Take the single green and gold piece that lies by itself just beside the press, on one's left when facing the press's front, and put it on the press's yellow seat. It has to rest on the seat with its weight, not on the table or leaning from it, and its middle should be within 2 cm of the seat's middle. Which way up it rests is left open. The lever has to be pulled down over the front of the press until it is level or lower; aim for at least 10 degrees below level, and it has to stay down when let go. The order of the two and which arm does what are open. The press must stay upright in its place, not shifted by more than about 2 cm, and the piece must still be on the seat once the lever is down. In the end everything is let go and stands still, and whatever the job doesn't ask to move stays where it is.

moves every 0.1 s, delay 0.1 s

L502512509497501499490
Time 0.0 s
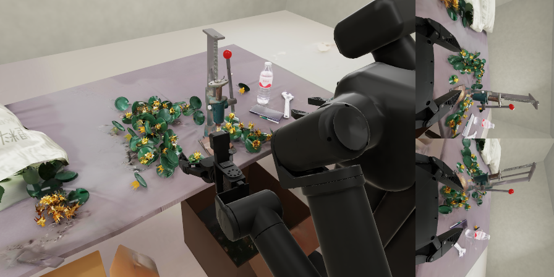C540 R580647478434525571574500568108e676626364 L489648418460524588591503541109e552627286

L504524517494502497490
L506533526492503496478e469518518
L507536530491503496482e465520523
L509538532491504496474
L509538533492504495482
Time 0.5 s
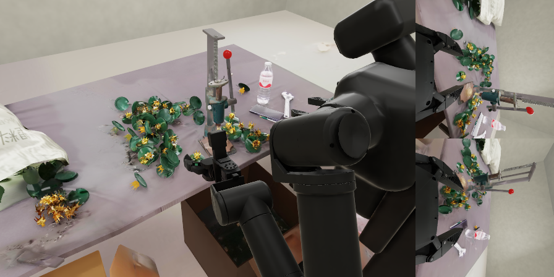C540 R580647478434525571574500568108e676626364 L491664428465539585593502537086e543634294

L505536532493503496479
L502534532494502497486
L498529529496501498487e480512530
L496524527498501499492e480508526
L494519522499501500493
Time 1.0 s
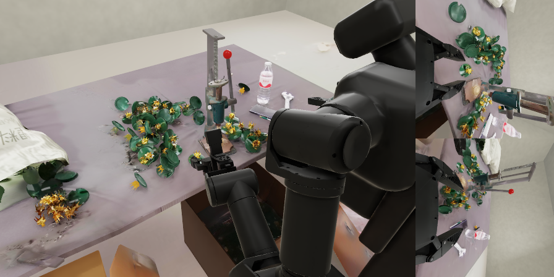C540 R580647478434525571574500568108e676626364 L493681443471550582594500533061e535642310

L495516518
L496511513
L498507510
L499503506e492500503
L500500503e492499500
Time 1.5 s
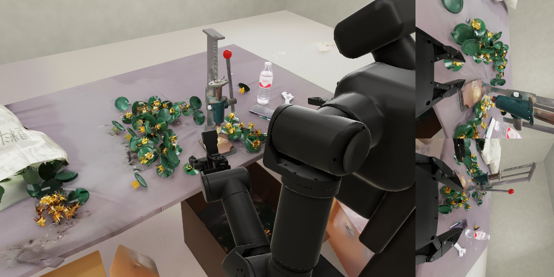C540 R580647478434525571574500568108e676626364 L491688449471550581594501533056e531644316

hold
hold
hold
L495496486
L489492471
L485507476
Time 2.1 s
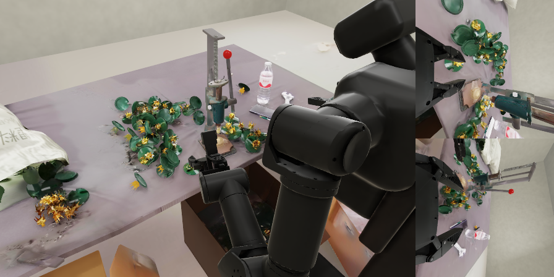C540 R580647478434525571574500568108e676626364 L490687447472550582595500533056e529643315

L485521491
L488525507
L490517518
L495509520
L496506514
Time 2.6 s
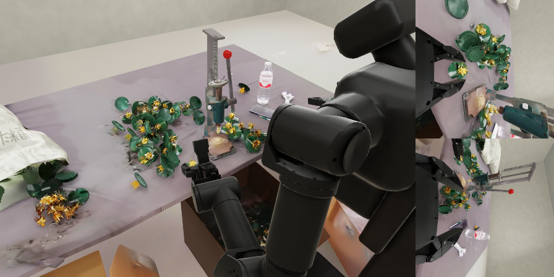C540 R580647478434525571574500568108e676626364 L483694447471550581594501533056e527642315

L498503507500500500460
L500501503500500500460
L501500501500500500463
L501500501500500500481
L501500501500500500487
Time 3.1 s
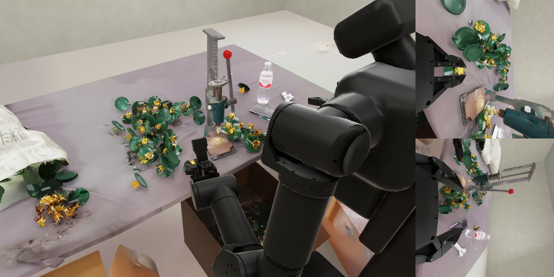C540 R580647478434525571574500568108e676626364 L482696449471550582594501533023e526643318

L501500500500500500487
L500500500500500500487
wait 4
L505487503
L509473507
L518465515
L523465520
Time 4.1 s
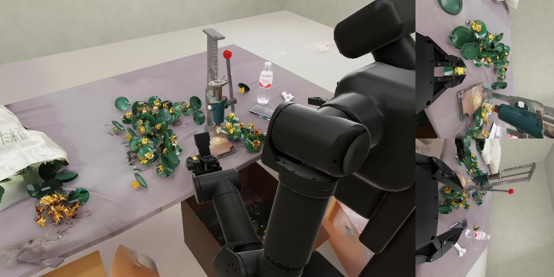C540 R580647478434525571574500568108e676626364 L485690451471551581594501533023e527644319

L535478527
L540490531e505505522
L542499530e503504522
L537500528
L531499524
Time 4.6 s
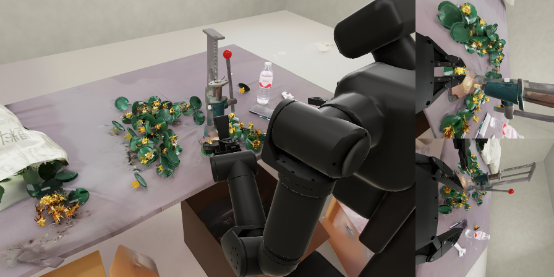C540 R580647478434525571574500568108e676626364 L502683464471550581594501533023e529646328

L525500519
L517501513e493500511
L514500510e487498508
L505499505
L502500502
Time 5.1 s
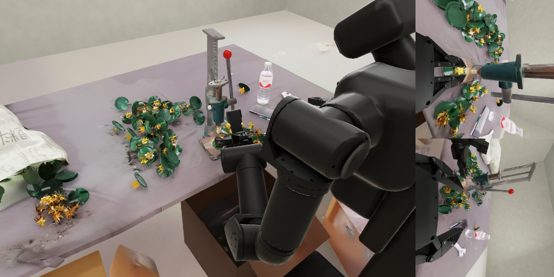C540 R580647478434525571574500568108e676626364 L512683471471550581594500533022e530646335

L499501500
hold
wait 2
L496501510
L493502519
L493500524
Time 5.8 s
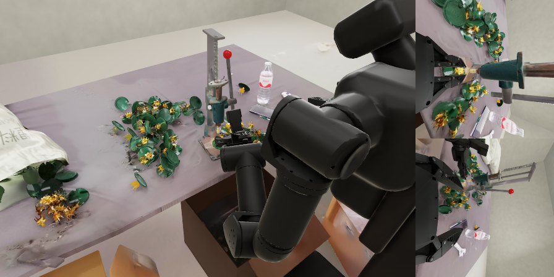C540 R580647478434525571574500568108e676626364 L511684473471551581594501533022e529646337

L493501523e484495522
L496503516e482495515
L495506508
L499505502
L500502500
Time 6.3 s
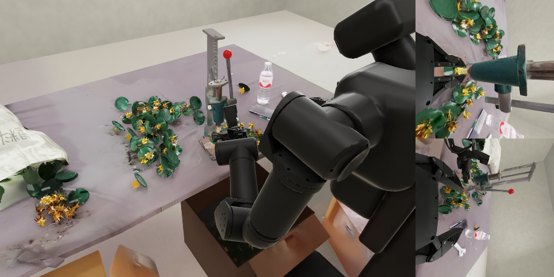C540 R580647478434525571574500568108e675626364 L508685481471550582594500533022e524645345

hold
hold
R488490505500497500494 L501501500500500500533
R477479510500494500494 L501501500500500500533
R467465515502492501487e501523554 L501500500500500500527
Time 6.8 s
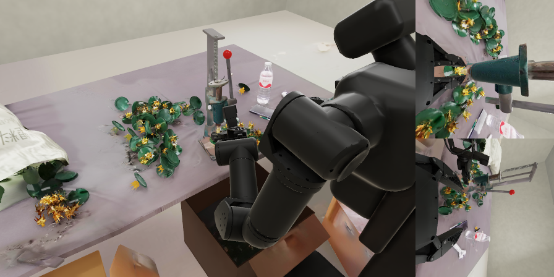C540 R578646479433526569572501570106e675628369 L508686481471550582594501533035e524645345

R463461517502491501489e498524567 L501500500500500500510e488497500
R461459518502490500485 L504494490e486497491
R462458520502490500489 L504487481
R462456521503490501485 L510484475
R462456521503491501489 L510485472
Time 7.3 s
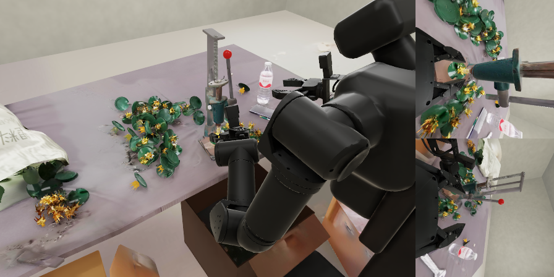C540 R559630486422527556559502581087e667639398 L510682476471550582594501533053e521644340

R462458520502491501485e463502569 L506484470
R461457519502491501490e464493567 L502484468
R463460521502492500486 L492483466
R461460519502491501490 L484484465
R459469519501492501489 L478485464
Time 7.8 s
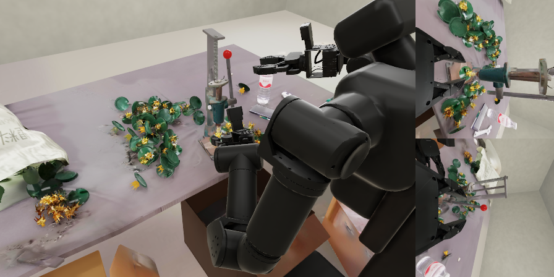C540 R540612495414526543545501589068e648639429 L510674461471550582595501533053e518642326

R457479519501494500493 L478485465
R460494516501497500495 L479486467
R463501513e485488517 L479487469
R470508509e490491512 L483490475
R476507509 L487491479
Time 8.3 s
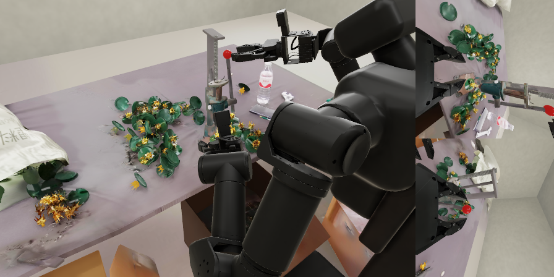C540 R521607503411525537539500592059e636632443 L498666445471550582594501533053e512636310

R483505507 L492493484
R487503504 L494495488
R493501502 L498498494
R497500500 L501499498
L503499500
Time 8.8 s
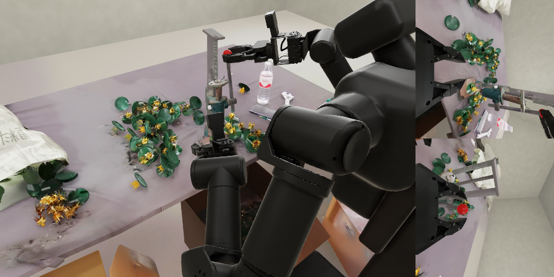C540 R515609506411526537539500592058e633630446 L494664439471550581594501533053e509631304

L502500500
hold
hold
hold
hold
hold
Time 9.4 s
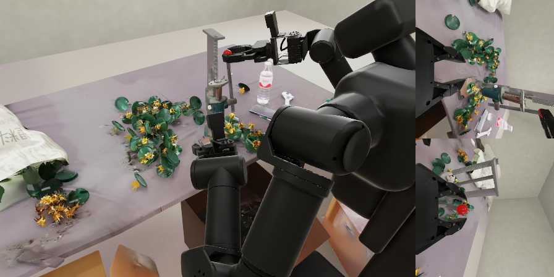C540 R514609506411525537539500592058e633630446 L494664439471550582594501533053e509631304

hold
R501499498500499500471
R501499497500499500471
R502499497501500500478
R502500498501500500492
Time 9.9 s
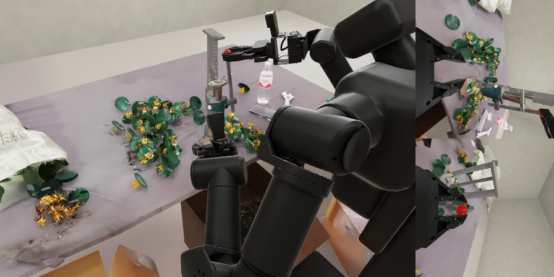C540 R514608505410525536538500593035e633630446 L495664439471550582594501533053e509631304

R507498490505500498500
R511496481510500497500
R517497467516499495500
R521498458519498494506
R522505454520498493500
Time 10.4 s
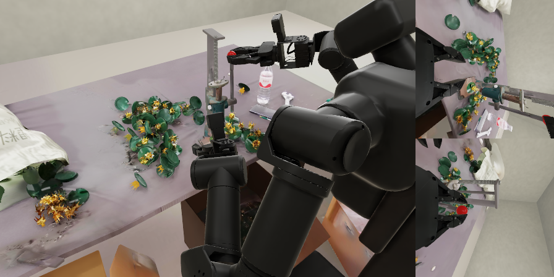C540 R519606495411523540537482591033e641631444 L494664439471550582594501533053e509631304

R522510454520499493500
R522518454520499492500
R521523454520498491500
R519530456519498491500
R517536457519499490500
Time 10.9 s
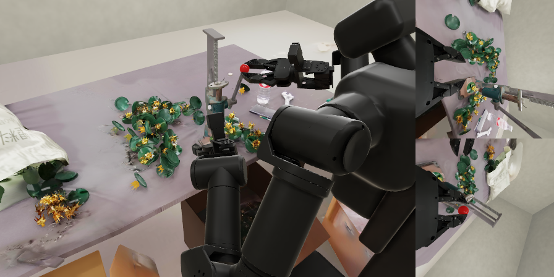C540 R530611474413516548532445577033e661627442 L494664439471550582594501533053e509631304

R516543460518499489500
R514548462517498489500
R512553466517499488500
R511557471517499487500
R508559477517500487500
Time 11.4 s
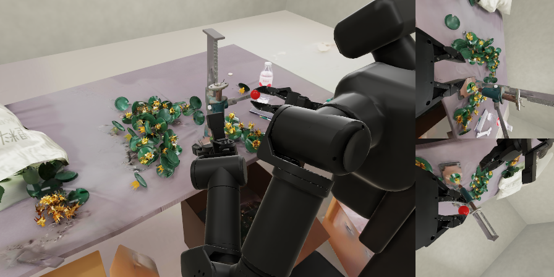C540 R538628459416510554523417551033e668622443 L494664439471550582594501533053e509631304

R507557483518501488500
R504557489518501488500
R502556494518501488500
R499554501519502488500
R497553505519502488500
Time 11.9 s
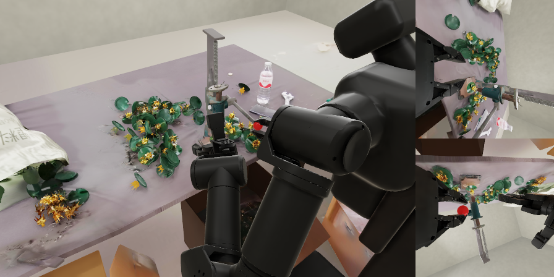C540 R540655453419507559506402519033e661627442 L494664439471550582594501533053e509631304

R496545509516502489500e481516488
R495537511514502491500e483514487
R497527509510502494500
R498519508507502495500
R499509504503501497500
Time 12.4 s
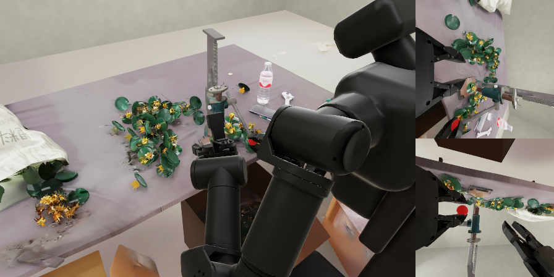C540 R538673458422504562491401494032e652634438 L494664439471550582594501533053e509631304

R500503502
hold
hold
hold
R501501500500500500536
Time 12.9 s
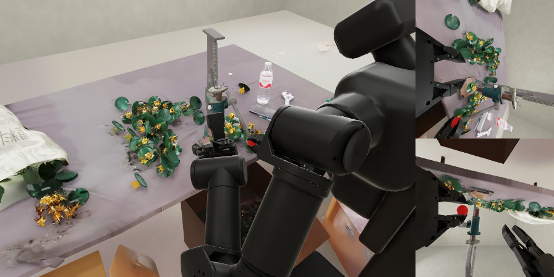C540 R537675458422504563489401493033e650634437 L494664439471550582594501533053e509631304

R501501500500500500536
R501500500500500500528
R502500499500500500510
R511499491
R520498484
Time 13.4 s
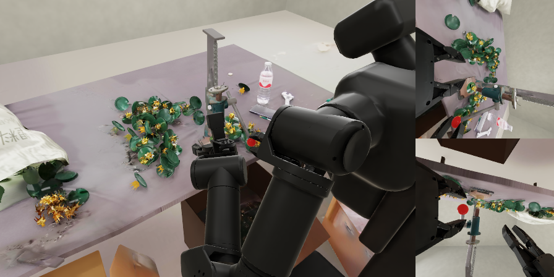C540 R538674458422504563489401493067e651634437 L494664439471550582594501533053e509631304

R523501481e520502486
R521500482e520502485
R517502487
R512501491
R506500496
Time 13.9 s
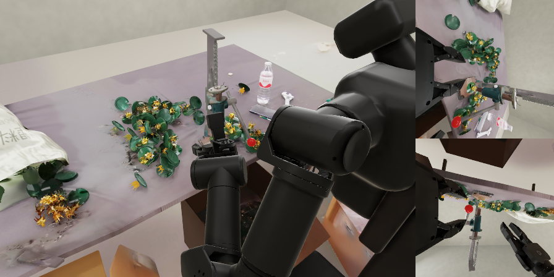C540 R547674450422504563489401493067e659634433 L494664439471550582594501533053e509631304

R502500498
hold
hold
hold
hold
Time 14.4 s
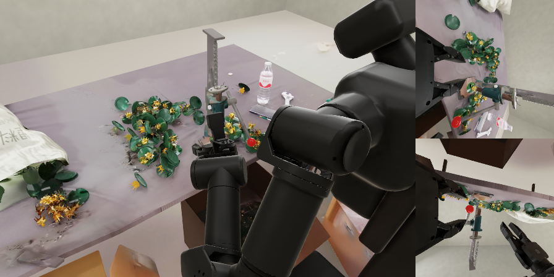C540 R548674450422504563489401493067e659634432 L494664439471550582594501533053e509631304

hold
hold
hold
hold
hold
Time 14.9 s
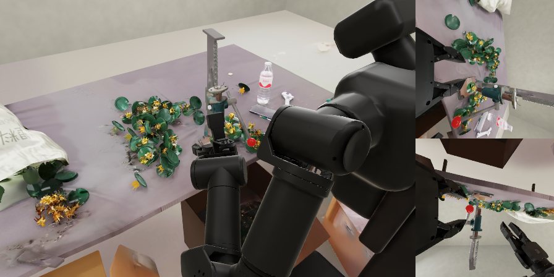C540 R548674450422504563489401493067e659634432 L494664439471550582594501533053e509631304

hold
hold
hold
hold
hold
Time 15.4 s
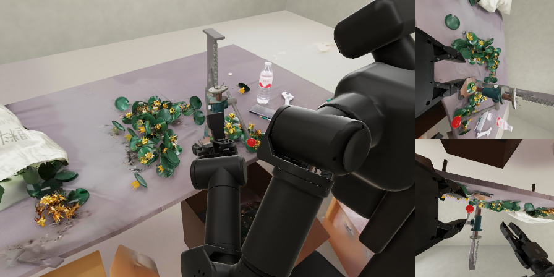C540 R548674450422504563489401493067e659634432 L494664439471550582594501533053e509631304

done
